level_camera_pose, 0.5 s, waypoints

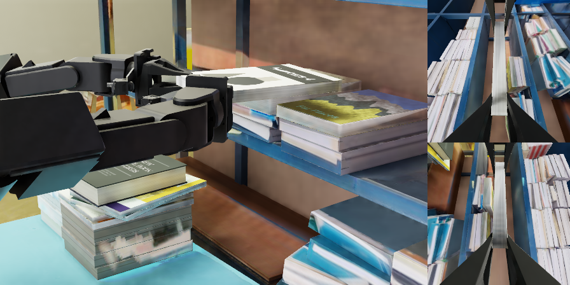R 15 232 1019, 32 0 95, 1 -100 0, 20. L -53 231 1157, 96 1 -29, -1 100 1, 20. Camera 709, 0 29 96, 100 0 0
R504558505532500595501400500020 L487558539596501471499600501020

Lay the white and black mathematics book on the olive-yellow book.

R525559507534501594500400501009 L507560541595500470499600499009
